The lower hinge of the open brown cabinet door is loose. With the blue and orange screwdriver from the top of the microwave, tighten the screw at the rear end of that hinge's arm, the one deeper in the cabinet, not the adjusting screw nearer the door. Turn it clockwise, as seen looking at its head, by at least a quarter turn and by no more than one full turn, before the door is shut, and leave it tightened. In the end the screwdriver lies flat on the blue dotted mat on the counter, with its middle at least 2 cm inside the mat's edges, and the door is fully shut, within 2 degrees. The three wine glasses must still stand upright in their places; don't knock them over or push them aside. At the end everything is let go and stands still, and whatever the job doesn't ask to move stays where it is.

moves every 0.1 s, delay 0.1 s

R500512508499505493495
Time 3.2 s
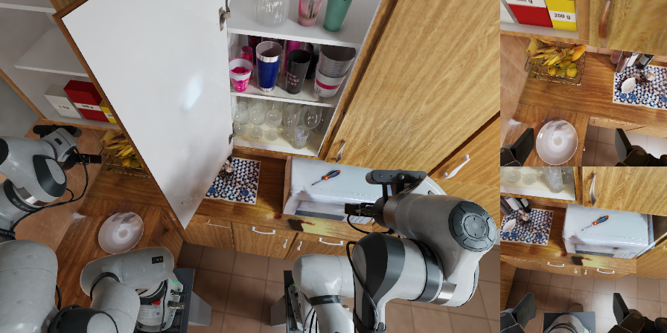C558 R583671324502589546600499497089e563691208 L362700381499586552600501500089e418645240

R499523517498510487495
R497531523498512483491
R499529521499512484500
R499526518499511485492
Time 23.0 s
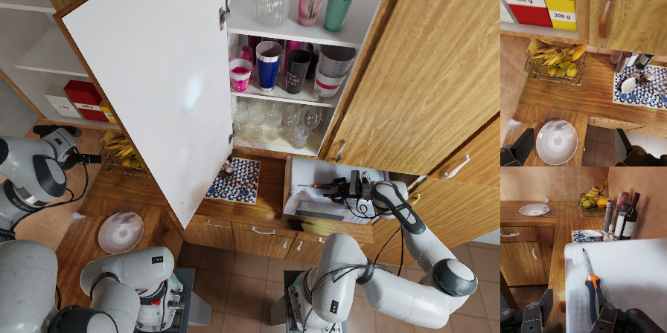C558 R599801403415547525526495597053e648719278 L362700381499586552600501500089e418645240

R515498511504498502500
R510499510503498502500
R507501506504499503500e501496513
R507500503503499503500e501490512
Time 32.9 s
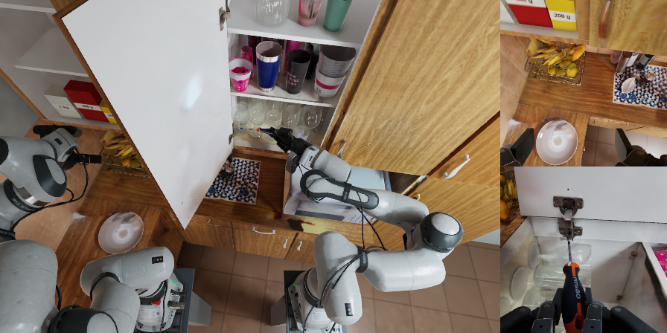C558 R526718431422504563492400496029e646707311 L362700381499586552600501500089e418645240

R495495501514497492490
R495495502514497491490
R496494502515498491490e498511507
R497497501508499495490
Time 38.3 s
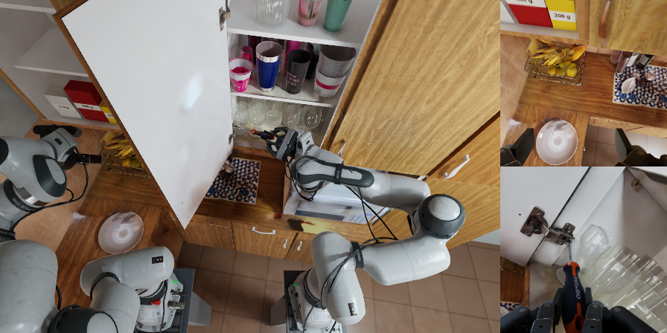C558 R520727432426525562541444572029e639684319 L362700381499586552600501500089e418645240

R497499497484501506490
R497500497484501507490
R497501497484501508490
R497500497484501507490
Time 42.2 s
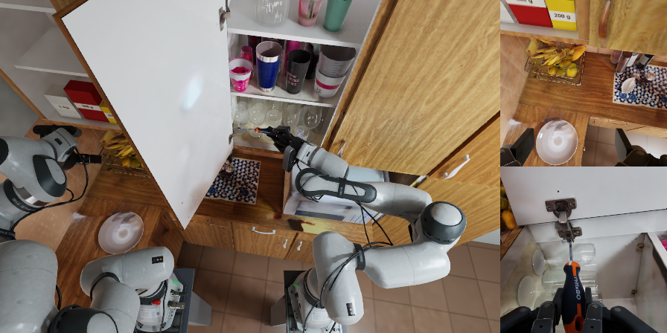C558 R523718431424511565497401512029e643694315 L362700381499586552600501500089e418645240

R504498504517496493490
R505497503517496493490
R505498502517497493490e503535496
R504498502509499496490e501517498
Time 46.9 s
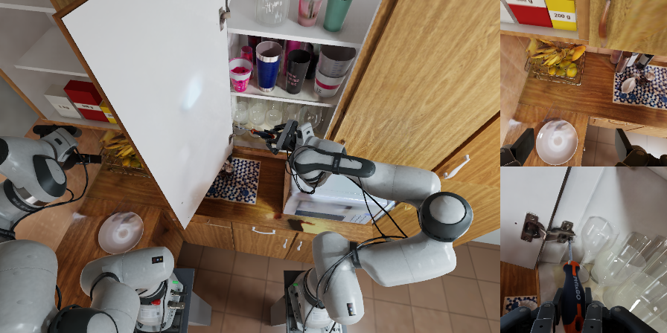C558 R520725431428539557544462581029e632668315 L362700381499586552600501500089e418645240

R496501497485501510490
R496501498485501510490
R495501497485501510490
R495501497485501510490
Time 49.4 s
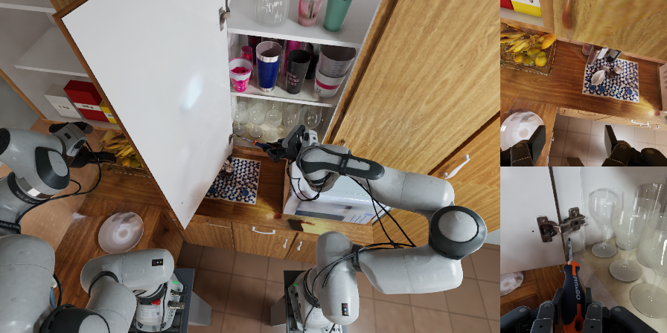C558 R520731416427548548557506582029e630660304 L380702381519588544598480497069e414645240

R501515486497503495490 L519500502497501493491
R498524486497503496490 L526502501496501491490
R494532480496503494490 L532502502496503489491
R495520488498503496490 L518501503497501494500
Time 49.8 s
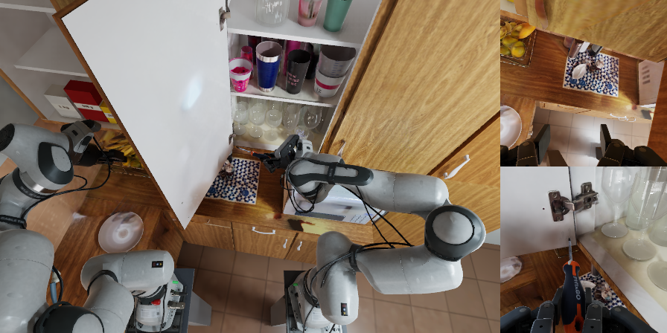C558 R518739408433556549561504579029e625654304 L390703381530587539595469496059e411644242

R498521498498501498490 L517500502497501493490
R499529501497499499490 L524501501496501491490
R494537499497498498490 L531502502496502489492
R496523501 L519502503498501494500
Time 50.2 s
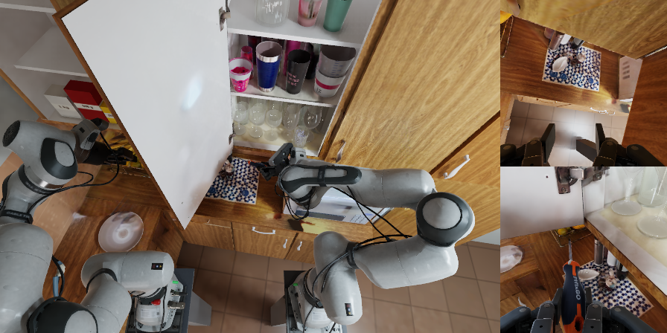C558 R515750405435560546561506579029e623655312 L400704382542584534590457496049e408643244

R497523501498500499490 L519501501497501493490
R497529500497499499490 L525501501496501491490
R495537500497498498490 L531502502496503490493
R496524502 L519502503498501494500
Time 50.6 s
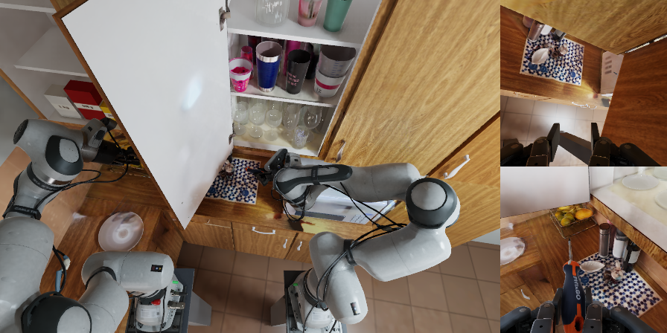C558 R512761404435563542559508580029e622660322 L410704382552581529585447497039e405641246

R497523501499500499490 L518501501497501493491
R497528500498499499490 L524501501496501491491
R495537500497498499490 L531502503496502489493
R497524503 L520502504498501493500
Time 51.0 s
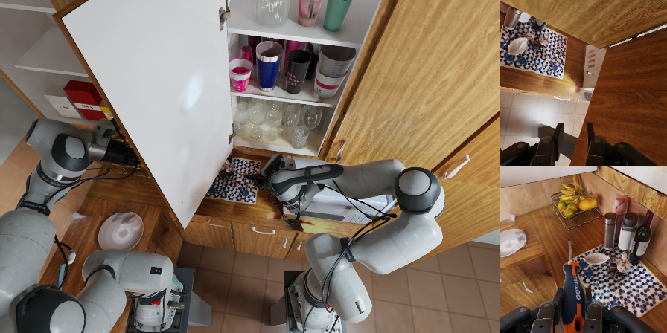C558 R510773403435565538558510581029e621667332 L420705383562575523577437498030e402640249

R498523503498500498490 L518501502498501493490
R498528502498500498490e490511518 L524501501496501491490
R495537503497499497490 L531503502495502490492
R496525504 L520502503497501494500
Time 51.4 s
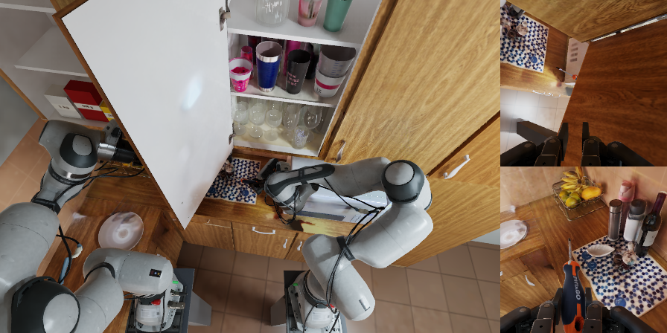C558 R507785403436568535557512582029e617673340 L430706383571568518569428500020e399639253

R499523506499500498490 L519500503498501493490
R500527508498500497490 L524500501497501491490
R498537509497499496490 L531504502496502489493
R497525509499500497490 L519503504498501493500
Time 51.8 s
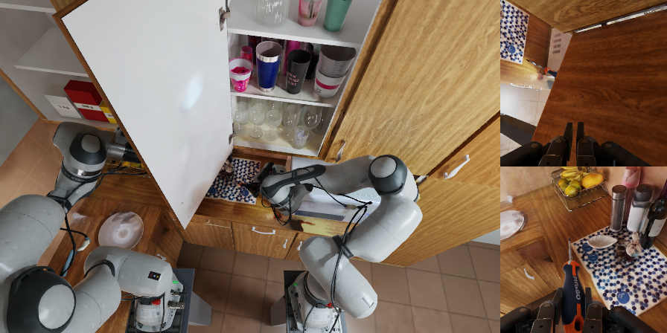C558 R505796404438571532556513582029e612679348 L441706383579560513560420502009e397637258

R500523511499500497490 L518501503498501493491
R503527512498500496490 L524500501496501491491
R501535516498500495490 L531503502495502490493
R498523513499500496490 L519504504498501494500
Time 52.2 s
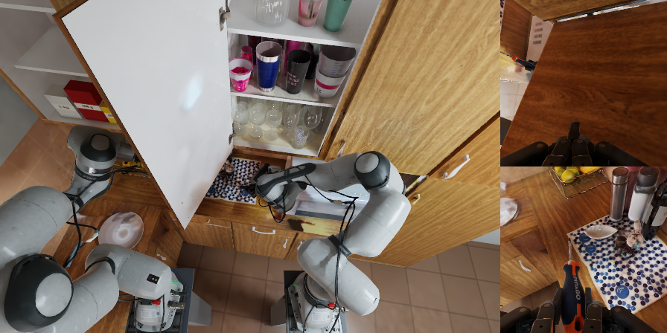C558 R504808408441575529556512582029e605684355 L451707384586550509550413506000e395635263

R500521513499501496490 L506500503
R505524517499501495490 L498498501
R503533520499500494490
R500523514499500495490
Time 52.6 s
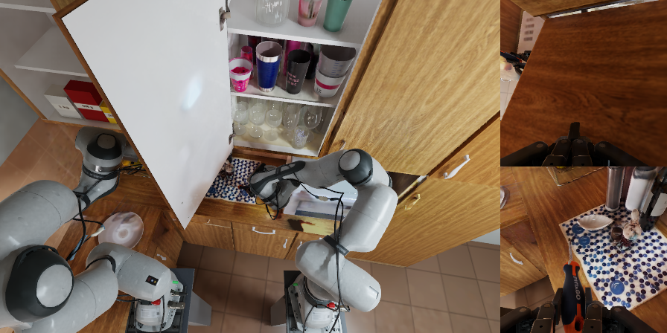C558 R503818414446579528557510582029e596687360 L454707385588547508547412506000e395634266

R501522514499501495490
R504524517499501495490
R503532521498501494490
R501522515499501496490
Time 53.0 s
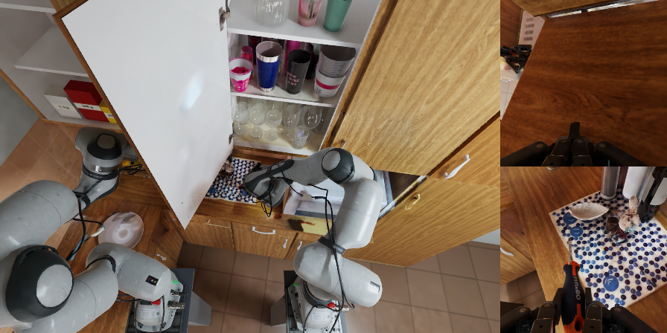C558 R502829419452584526557507582029e586691364 L454707385588547508547412506000e395634266

R501520515499500496490
R504524517499500495490
R504533522498501494490
R499522516499501496490
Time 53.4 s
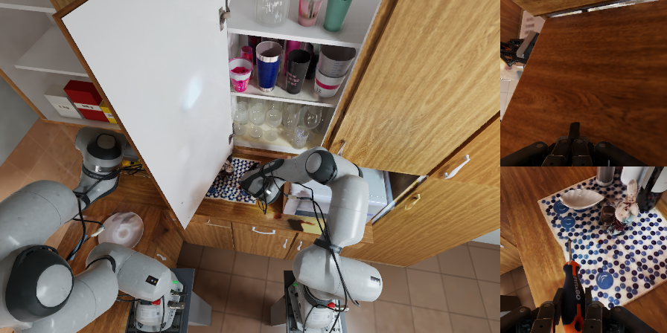C558 R502839425457587524557505582028e575696367 L454707385588547508547412506000e395634266

R501520515499501496490
R506524518499501495490
R504532522499500494490
R499522516500501496490
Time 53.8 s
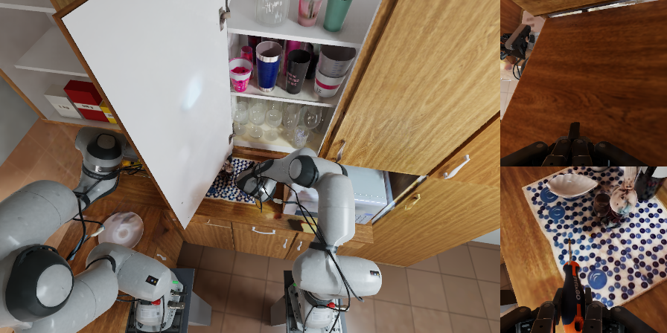C558 R501850431463590523558503582028e562702368 L454707385588547508547412506000e395634266

R501521514499501496490
R506525516499501496490
R504528518499501496490
R503527509
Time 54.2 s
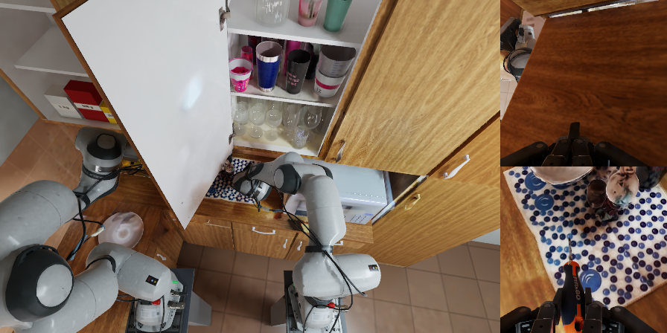C558 R501861436468592521558501581028e552710367 L454707385588547508547412506000e395634266

R509525502
R519526499
R521527498
R518527497
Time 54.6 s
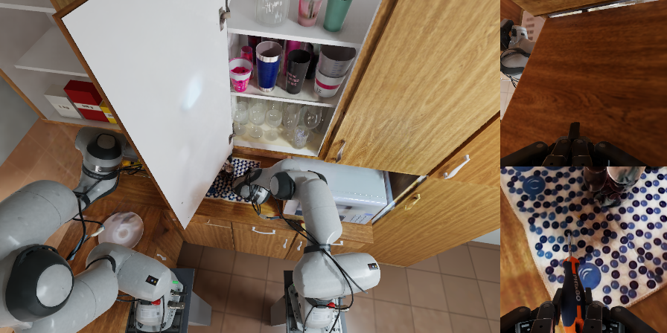C558 R504872435470593521558501581029e550721366 L454707385588547508547412506000e395634266

R513523499
R510518501
R507509503
R506508503
